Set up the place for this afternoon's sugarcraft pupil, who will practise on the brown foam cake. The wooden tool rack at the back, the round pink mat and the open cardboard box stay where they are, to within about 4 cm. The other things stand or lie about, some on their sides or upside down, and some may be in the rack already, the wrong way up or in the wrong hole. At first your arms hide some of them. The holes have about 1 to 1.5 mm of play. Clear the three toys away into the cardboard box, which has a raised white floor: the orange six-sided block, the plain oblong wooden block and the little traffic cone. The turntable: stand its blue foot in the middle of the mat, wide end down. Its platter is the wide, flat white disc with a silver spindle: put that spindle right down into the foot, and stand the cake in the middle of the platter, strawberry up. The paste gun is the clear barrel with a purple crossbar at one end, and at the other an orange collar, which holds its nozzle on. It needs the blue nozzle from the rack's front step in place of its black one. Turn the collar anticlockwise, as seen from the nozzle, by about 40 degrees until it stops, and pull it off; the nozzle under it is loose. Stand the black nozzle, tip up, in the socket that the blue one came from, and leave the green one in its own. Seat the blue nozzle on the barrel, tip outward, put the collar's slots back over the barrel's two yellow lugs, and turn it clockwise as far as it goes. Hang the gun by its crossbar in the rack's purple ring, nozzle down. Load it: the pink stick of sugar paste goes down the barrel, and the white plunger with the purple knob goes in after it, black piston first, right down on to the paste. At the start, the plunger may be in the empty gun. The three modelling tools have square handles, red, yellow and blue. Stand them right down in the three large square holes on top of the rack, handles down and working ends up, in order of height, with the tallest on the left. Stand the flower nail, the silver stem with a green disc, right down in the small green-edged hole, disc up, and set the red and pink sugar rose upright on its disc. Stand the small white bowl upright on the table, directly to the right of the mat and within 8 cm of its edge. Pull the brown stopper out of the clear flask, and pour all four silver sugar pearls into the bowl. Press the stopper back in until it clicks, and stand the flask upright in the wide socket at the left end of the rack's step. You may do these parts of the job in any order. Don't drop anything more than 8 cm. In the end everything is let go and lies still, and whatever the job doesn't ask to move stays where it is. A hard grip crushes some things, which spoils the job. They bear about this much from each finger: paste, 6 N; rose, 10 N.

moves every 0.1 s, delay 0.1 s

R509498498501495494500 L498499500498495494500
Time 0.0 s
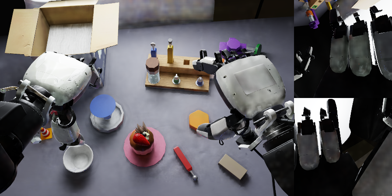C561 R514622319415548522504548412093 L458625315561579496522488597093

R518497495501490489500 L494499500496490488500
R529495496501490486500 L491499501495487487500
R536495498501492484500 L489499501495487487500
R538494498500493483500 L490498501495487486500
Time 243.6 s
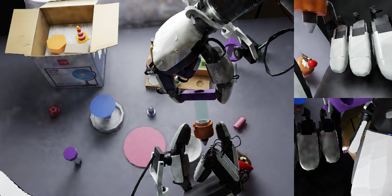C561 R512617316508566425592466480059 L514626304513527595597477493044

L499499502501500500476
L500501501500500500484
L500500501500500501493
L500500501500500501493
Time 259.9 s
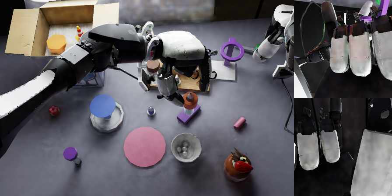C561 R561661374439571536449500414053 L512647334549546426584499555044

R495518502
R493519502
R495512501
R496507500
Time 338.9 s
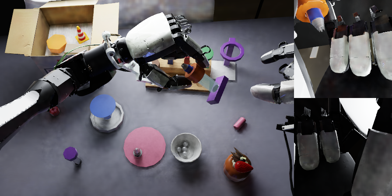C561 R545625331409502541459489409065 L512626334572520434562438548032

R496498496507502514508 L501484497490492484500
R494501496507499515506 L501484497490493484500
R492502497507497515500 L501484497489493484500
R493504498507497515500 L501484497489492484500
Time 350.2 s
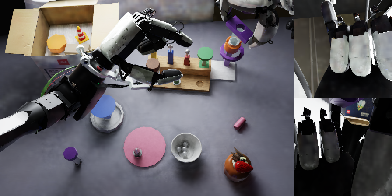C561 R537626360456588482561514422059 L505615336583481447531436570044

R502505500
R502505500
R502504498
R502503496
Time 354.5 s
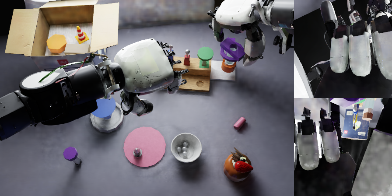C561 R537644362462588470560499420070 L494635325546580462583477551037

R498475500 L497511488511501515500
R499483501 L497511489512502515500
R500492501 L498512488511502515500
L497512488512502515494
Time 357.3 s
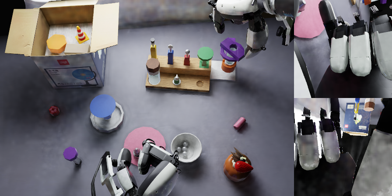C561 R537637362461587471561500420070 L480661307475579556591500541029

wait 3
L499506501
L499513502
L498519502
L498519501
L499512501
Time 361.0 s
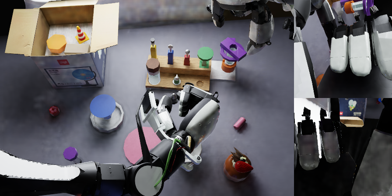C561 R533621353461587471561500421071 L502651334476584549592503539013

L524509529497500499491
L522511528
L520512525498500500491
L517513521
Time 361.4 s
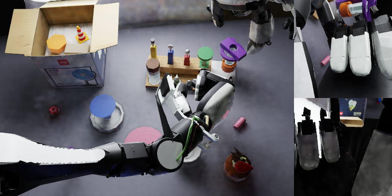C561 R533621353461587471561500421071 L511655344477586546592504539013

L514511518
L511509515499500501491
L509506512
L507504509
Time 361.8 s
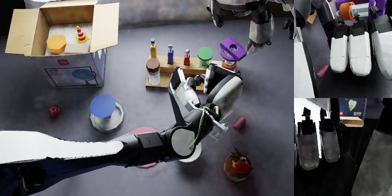C561 R533621353461587471561500421071 L517659350477586545592505538013

L504505506
L502506504
L502506503
L501508502
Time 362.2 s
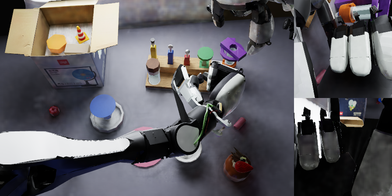C561 R533621353461587471561500421071 L518661352477587544592505539013

L502508502
L501506502
L501503502
hold
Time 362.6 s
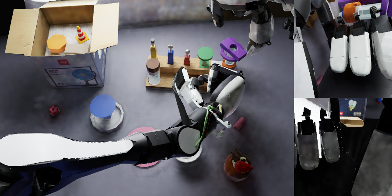C561 R533621353461587471561500421071 L519664352477587544592505538013

hold
hold
hold
L501501500499500501491
L502503500499500503491
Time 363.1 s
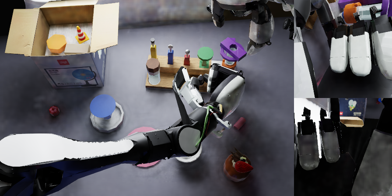C561 R533621353461587471561500421071 L519664352476586544592506538013

L502505499
L501506499
L500504502
L500502504
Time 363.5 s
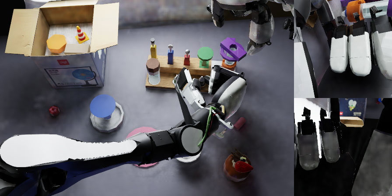C561 R533621353461587471561500421071 L520666352475586544592508538013

L501500505
L501500504
L500501501506500499491
L499502498512500497491
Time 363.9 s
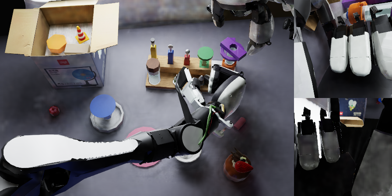C561 R533621353461587471561500421071 L520666353475586544592507539013

L499503496514501498491
L499503496511501499491
L499501499506500500491
L499502499
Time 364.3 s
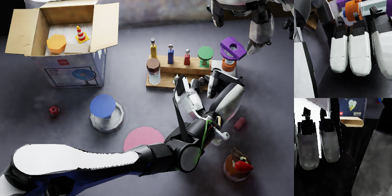C561 R533621353461587471561500421071 L520666352479579558592497538013

L499502500
L499502500
L499502500
L499502499
L499502499
L499502499
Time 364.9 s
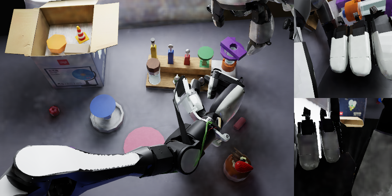C561 R533621353461587471561500421071 L520666352479578559592497538012

L499502500
L499502500
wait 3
L499501499499500500514
L499501500500500500512
L500501499499500500509
L500502499499500500505
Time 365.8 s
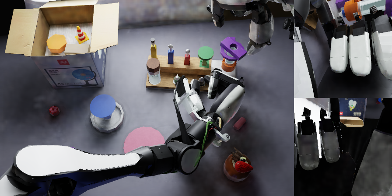C561 R533621353461587471561500421071 L520666352479578559592497538014

L499502499500500500505
L500502499
L501496497500500500512
L501490495500499500512
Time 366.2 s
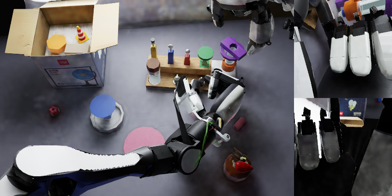C561 R533621353461587471561500421071 L520666352478578559592497538016

L504483491500500499509
L507476488501500499507
L508478493503501499506
L507483500503501498505
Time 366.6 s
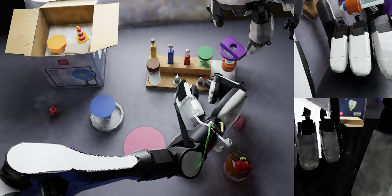C561 R533621353461587471561500421071 L520664348477580556592499539022

L503488503504500499500
L501490504504500500500
L502490504503500500500
L502490504503500500500
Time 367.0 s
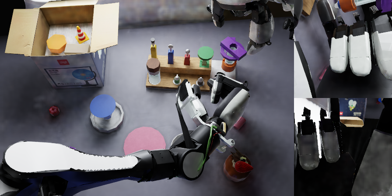C561 R533621353461587471561500421071 L521663347478580556592498539023

L502492503
L501495502
L501497501
L501498501
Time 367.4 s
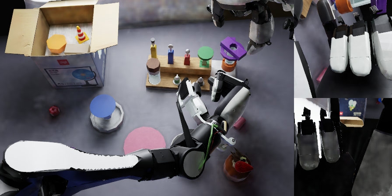C561 R533621353461587471561500421071 L521661348478579557592497539023

hold
hold
hold
hold
R502510492498499502489 L486494497
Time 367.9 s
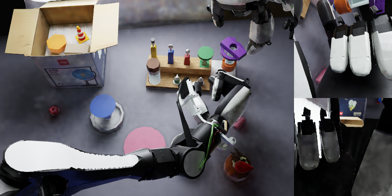C561 R533621353461587471561500421071 L521661348478579558592497539023

R505520483496498504489 L473488493
R510528478495497503492 L463484493
R510520487497499501500 L473491496
R509518486497500502480 L476491494
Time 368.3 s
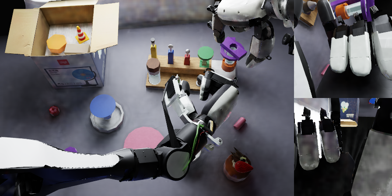C561 R534628347459584465564500423064 L512656347478578559592497539023

R507520482497498504481 L473488491
R509525477495497504487 L468485489500501499500
R510519484496499501500 L475489495
R510519485496500500481 L475489495
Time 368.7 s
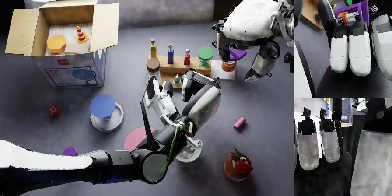C561 R536635341455580461566501425046 L502652344479578558592496539023

R507522482496498503481 L473488492
R508528479495497503487 L469485489
R509521485496499500500 L476490494
R508523487496499500500 L475489495
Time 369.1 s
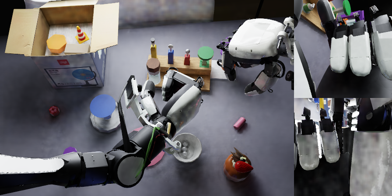C561 R537642335453577456568500427028 L492647342479578559592496539023

R505526485497498503500 L472488492
R508533482496498502500 L470486490
R508526487496499500500 L475489495
R505521490496499500500 L480491495
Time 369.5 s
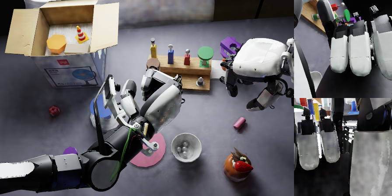C561 R539651330451574453570501428028 L482642340479578559592496539023

R502518493 L483493494
R501518493498499501500 L485494494
R501517493 L485494497
R501513494498499500500 L488495497
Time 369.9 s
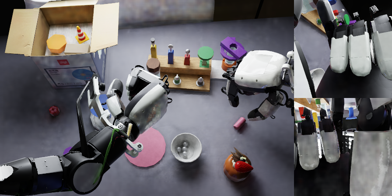C561 R540657328450572451570501429028 L476639339479578559592496539023

R501511495 L491497497
R500509497 L493498497
R500508497499499501500 L493498497
R500508497 L493497497
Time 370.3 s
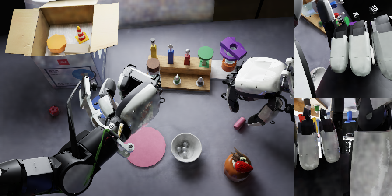C561 R541661326451571450571500430028 L473638338479578559592496539023

R500509497 L492497498
R500506498 L495499498
R499503498 L498500499
hold
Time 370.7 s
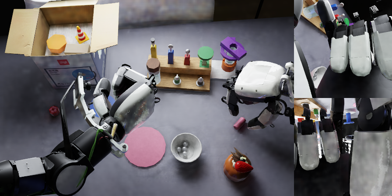C561 R541663325451571449572500430028 L470637338479578559592496539023

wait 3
R500507501
R502514503
R503519503
R503520502
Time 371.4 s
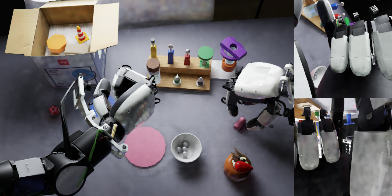C561 R541666326450571450571500430028 L470637338479578559592496539023

R501513501
R500507500499499500495
R499504500499499500495
R500502500499500500495
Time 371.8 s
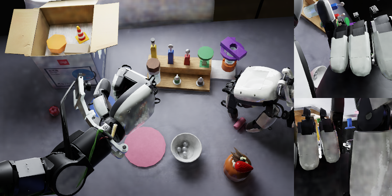C561 R542670327450570449572500430026 L470637338479578559592496539023

R500501500500500500495
R499501500500500500495
R500501499500500500495
R500501499500500500495
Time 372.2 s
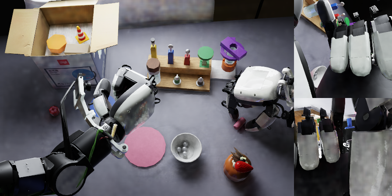C561 R542670326450570448572500431021 L470637338479578559592496539023

R500501500500500500495
R500501500500500500495
R499501500500500500495
R499501500500500500495
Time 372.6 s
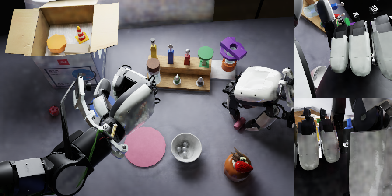C561 R542670326450570448572500431016 L470637338479578559592496539023

R499500500500500500495
hold
hold
hold
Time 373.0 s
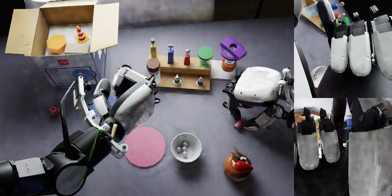C561 R542670326450570448572500430012 L470637338479578559592496539023

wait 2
R499497500
R499493500
R499486500
R501479500
R503483502
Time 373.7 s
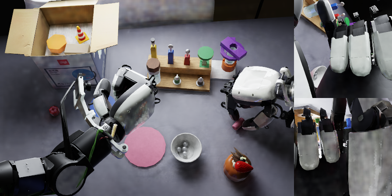C561 R540668326451570447572499431012 L470637338479578559592496539023

R504490503
R504496501
R503498500
R502497500
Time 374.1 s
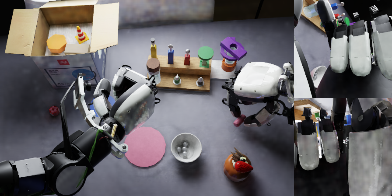C561 R541665326451570448572500431012 L470637338479578559592496539023

R503498501
R502498501
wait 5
R503495497506501495500
R507490494512502489500
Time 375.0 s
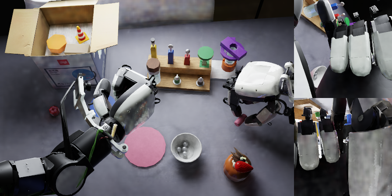C561 R542665327451572450572500430012 L470637338479578559592496539023

R507483491514503488500
R505480492514503488500
R503479495514503488500
R502479499514503487500
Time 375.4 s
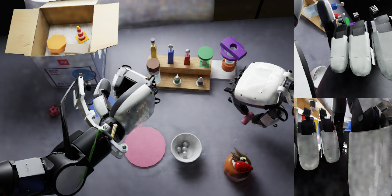C561 R544660325465587466570500428012 L470637338479578559592496539023

R499479501514503487500
R497478504515503487500
R495478506514503488500
R493478508514503488500
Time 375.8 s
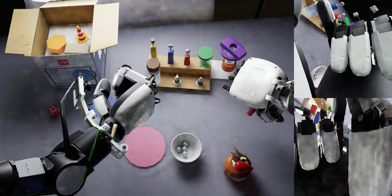C561 R545652328483597486567501426012 L470637338479578559592496539023

R492479511515502488500
R490480512515502489500
R488482513514502488500
R487482514514502488500
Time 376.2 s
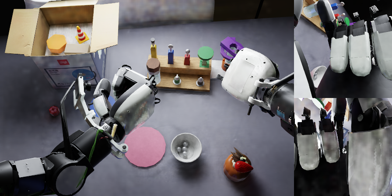C561 R545644333502600507565504424012 L470637338479578559592496539023

R486484516514502488500
R487486517514502487500
R486488517514502487500
R485489518514501488500
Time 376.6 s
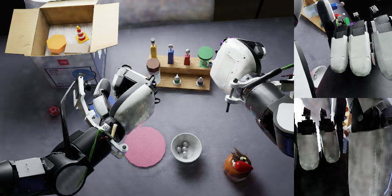C561 R543636340521594526563507423012 L470637338479578559592496539023

R486492519513501487500
R488496519513502487500
R488498519514503487500
R489501518513502487500
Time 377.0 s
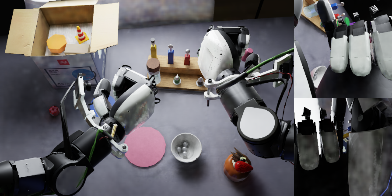C561 R540631349539581543563511423012 L470637338479578559592496539023

R489505517513502487500
R491507517513503487500
R494509510507502492500
R494511508507501493500
